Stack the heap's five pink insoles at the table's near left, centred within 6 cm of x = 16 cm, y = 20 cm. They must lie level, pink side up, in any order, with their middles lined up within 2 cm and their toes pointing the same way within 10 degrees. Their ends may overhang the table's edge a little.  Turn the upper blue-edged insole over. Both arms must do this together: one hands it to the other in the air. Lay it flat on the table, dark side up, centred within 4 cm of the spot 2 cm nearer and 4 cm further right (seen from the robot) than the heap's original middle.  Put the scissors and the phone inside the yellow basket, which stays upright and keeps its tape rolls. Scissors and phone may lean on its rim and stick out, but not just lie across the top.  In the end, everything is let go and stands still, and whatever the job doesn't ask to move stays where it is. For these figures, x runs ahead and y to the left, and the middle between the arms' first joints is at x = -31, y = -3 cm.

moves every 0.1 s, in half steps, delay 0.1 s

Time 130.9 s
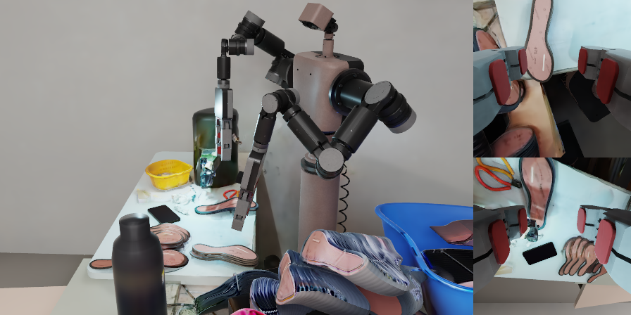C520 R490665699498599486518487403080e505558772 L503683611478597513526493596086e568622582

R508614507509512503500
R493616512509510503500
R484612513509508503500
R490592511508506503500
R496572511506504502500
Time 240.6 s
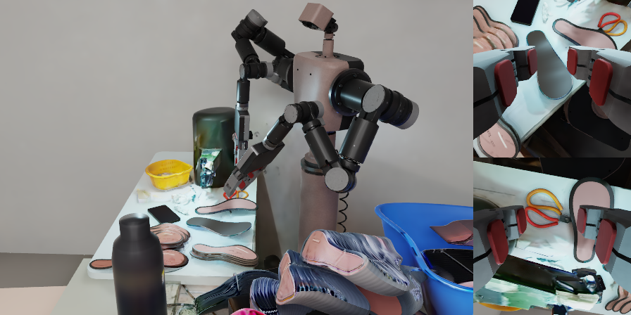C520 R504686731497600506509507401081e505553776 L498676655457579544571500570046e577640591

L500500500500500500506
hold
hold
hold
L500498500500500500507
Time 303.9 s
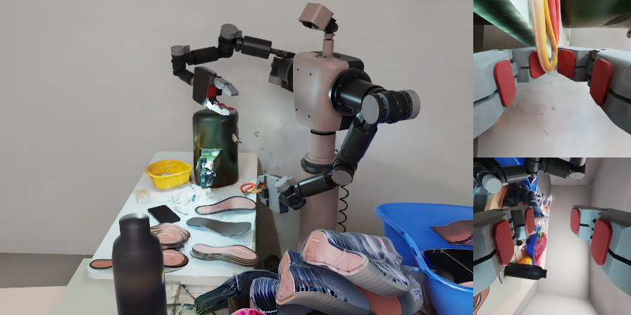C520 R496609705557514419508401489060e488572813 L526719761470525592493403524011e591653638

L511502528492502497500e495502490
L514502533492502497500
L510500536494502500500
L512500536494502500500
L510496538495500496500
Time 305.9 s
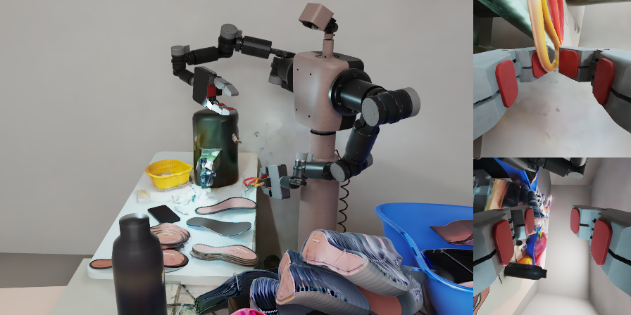C520 R496609705557514419508401489060e488572813 L530718777471535589490406533011e592653643

L498478493509500503500e528508506
L497474490509498503500e533510508
L491472484511496500500
L500468483511500504500
L494464481511498504500
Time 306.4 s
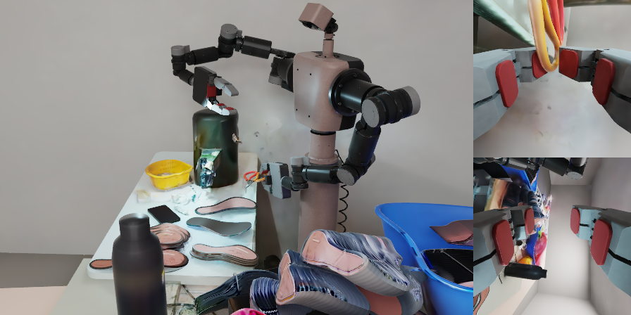C520 R496609705557514419508401489060e488572813 L530710774470525592493403524011e598656642

L496470482509498503500
L501476485509500503500
L499488491
L497498497
hold
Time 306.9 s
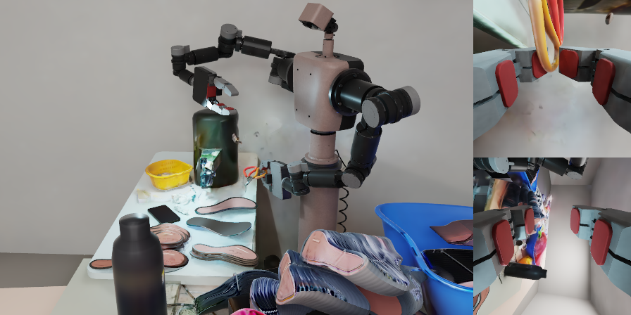C520 R496609705557514419508401489060e488572813 L530705771469518593494402517011e601658637

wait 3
L501490479
L502480458
L513470436
L514466414
L515460407e559514445
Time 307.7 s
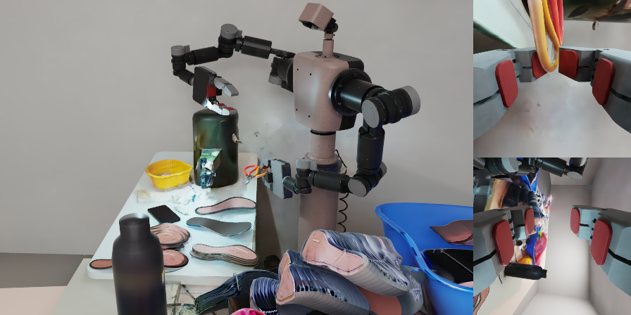C520 R496609705557514419508401489060e488572813 L530697758469518593494402517011e607661626

L512462409501502503500e559508460
L508462407
L506456408
L507454411
L507448411
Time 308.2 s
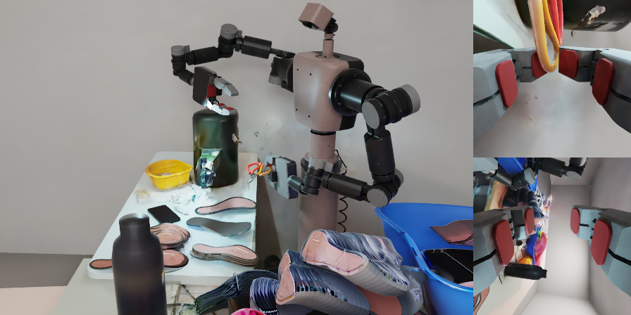C520 R496609705557514419508401489060e488572813 L533685733470516594495401516011e617661610

L504440418499504502500
L502438424499506502500
L498428431499506504500e486482444
L494422434499506504500
L493420442499508504500
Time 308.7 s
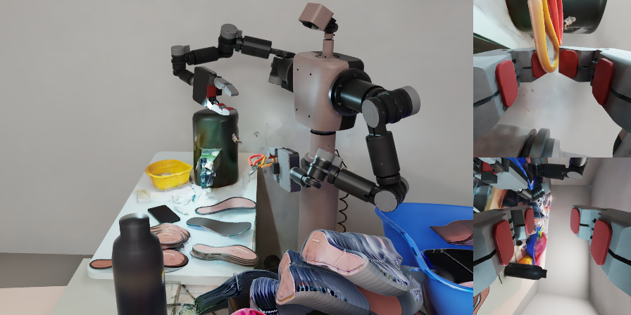C520 R496609705557514419508401489060e488572813 L534666714475516595497401516011e615656593

L492420442499508504500
L493416444499506504500
L491416443499506504500
L492416446499510504500e451446442
L491416448498510506500e446440444
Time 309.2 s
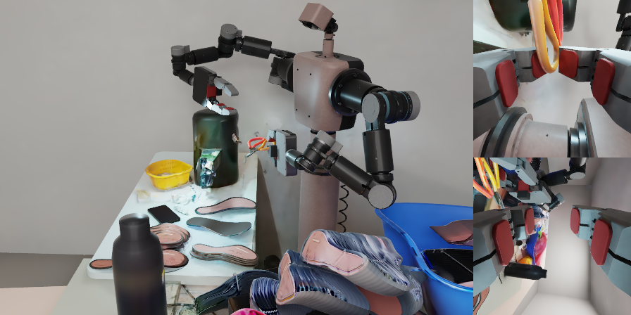C520 R496609705557514419508401489060e488572813 L533643699483515597500401516011e604646579

L496406458496512505500
L498410465494514504500
L499406474493516506500
L501406481493516506500
L498428487495512507500
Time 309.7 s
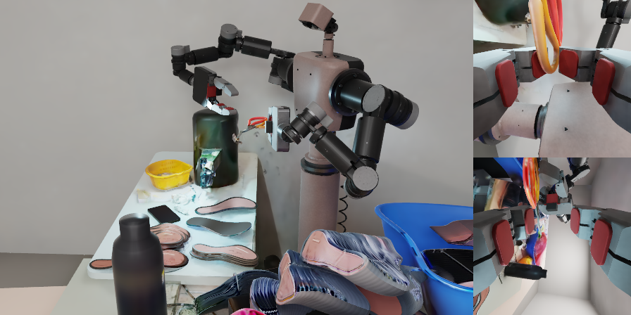C520 R496609705557514419508401489060e488572813 L533620690495520598506402521011e588630571

L501452492496510505500
L499474497
L500492500
hold
hold
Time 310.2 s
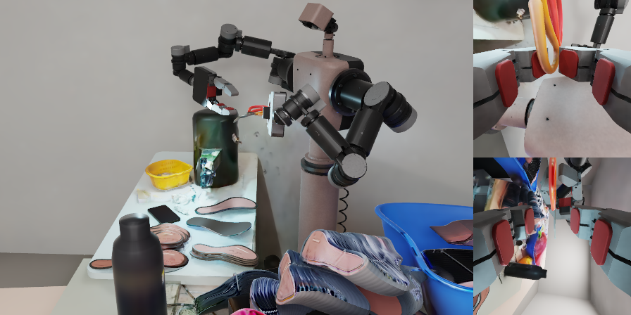C520 R496609705557514419508401489060e487574811 L533613689499522598509403522011e580623570

hold
R516506491497496497485
R531510479492490493485
R546514468487486489500
R556518459485484488500
R551514459490490492500
R540506459497496497500
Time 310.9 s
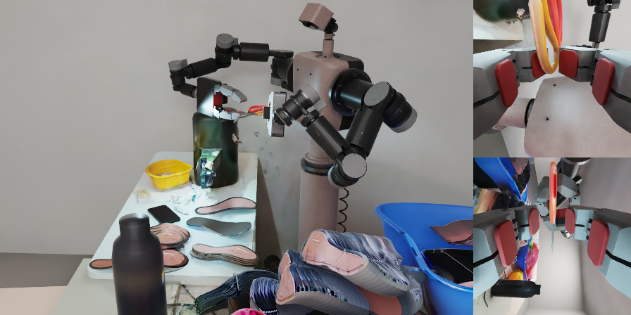C520 R508612696566501424501400499043e485582803 L533613689499522598509403522011e580623570

R535502464
R534500466
R524500475
R516500485
R507500492500500500468
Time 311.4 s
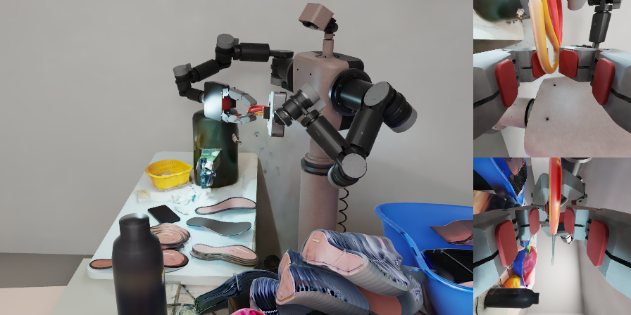C520 R515613688566500425500400499045e485582801 L533613689499522598509403522011e580623570

R503500499500500500468
hold
R500500500500500500507
hold
hold
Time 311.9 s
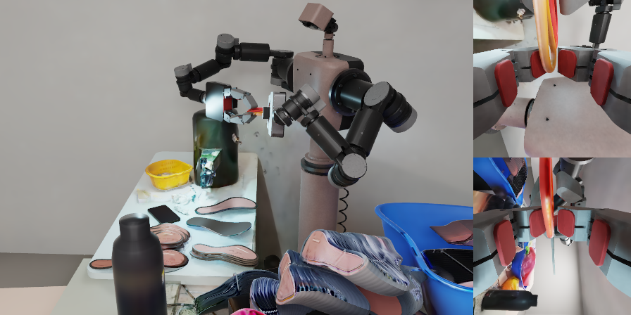C520 R516612688567500425500400500011e485582800 L533613689499522598508403522010e580623570

hold
hold
hold
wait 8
L500500500500500500540
L500500500500500500540
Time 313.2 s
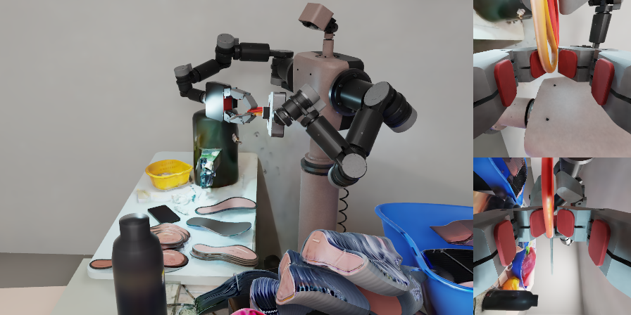C520 R516612688567500425500400500011e485582800 L533613689499522598509403522039e580623570

L500500500501500498514
hold
hold
L500500500500500500507
hold
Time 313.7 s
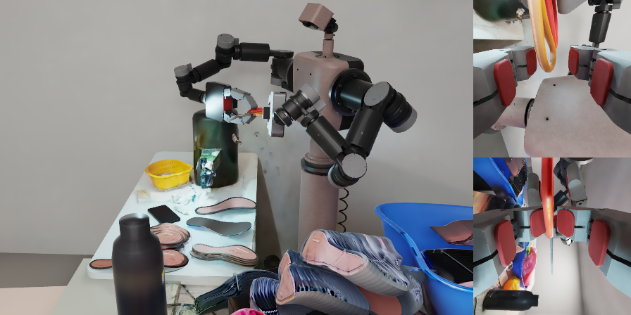C520 R516613688567500425500400500011e485582800 L533613689499522598509403522053e580623570

hold
hold
L500500500500500500506
hold
hold
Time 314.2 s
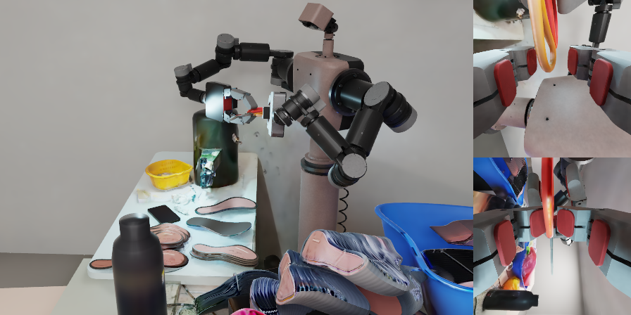C520 R516613688567500425500400500011e485582800 L533613689499522598509403522047e580623570

hold
L500502500500500500506
hold
hold
L500500500500500500505
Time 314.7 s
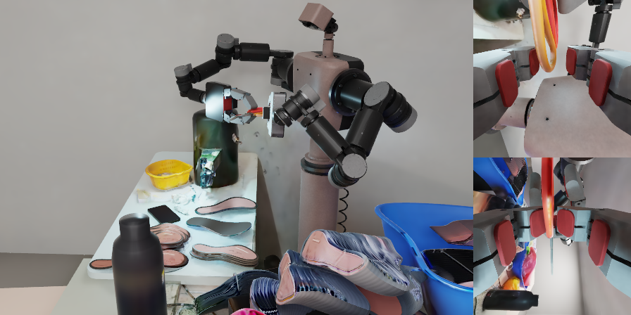C520 R516613688567500425500400500011e485582800 L533613689499522598509403522049e581623570

hold
hold
hold
L500500500500500500506
L500500500500500500505
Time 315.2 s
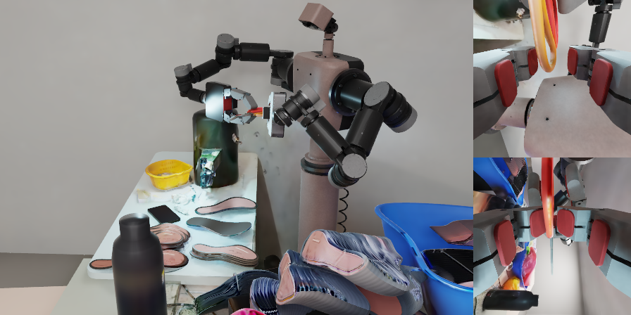C520 R516613688567500425500400500011e485582800 L533613689499522598509403522053e581623570

hold
hold
L500500500500500500506
hold
hold
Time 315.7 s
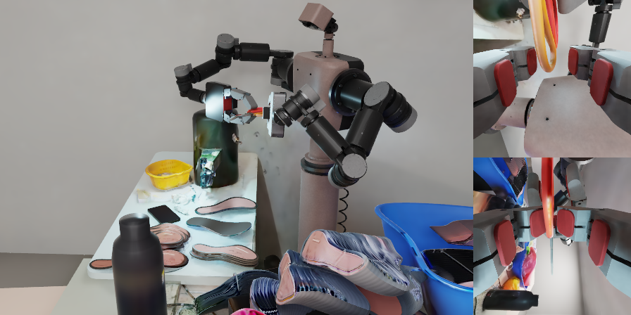C520 R516613688567500425500400500011e485582800 L533613689499522598509403522049e581623570

hold
L500500500500500500508
hold
hold
hold
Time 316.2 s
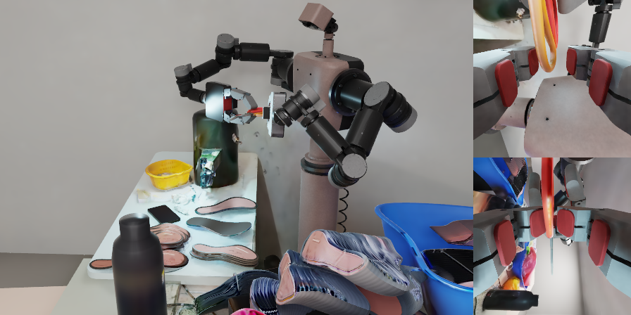C520 R516613688567500425500400500011e485582800 L533613689499522598509403522046e581623570

L500500500500500500506
hold
hold
L500500500500500500505
L500500500500500500506
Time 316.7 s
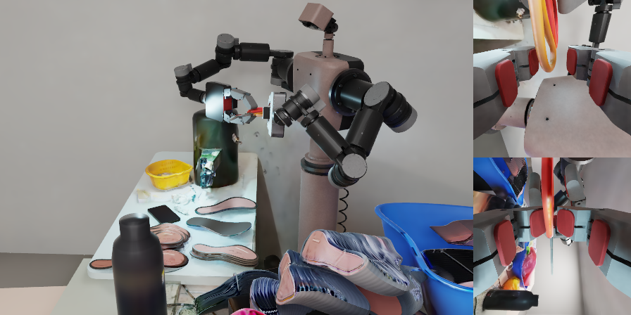C520 R516613688567500425500400500011e485582800 L533613689499522598509403522053e581623570

hold
hold
L500500500500500500505
hold
hold
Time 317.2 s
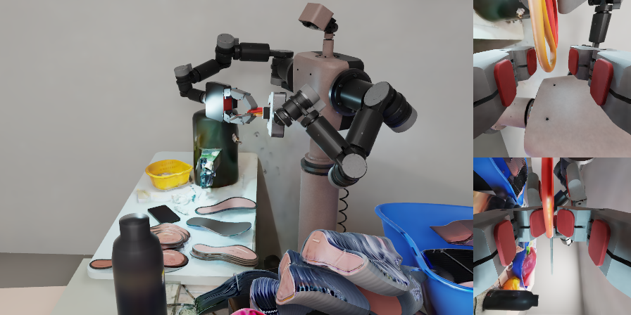C520 R516613688567500425500400500011e485582800 L533613689499522598509403522050e581623570

hold
L500500500500500500506
L501496481
L500492464
L498486442
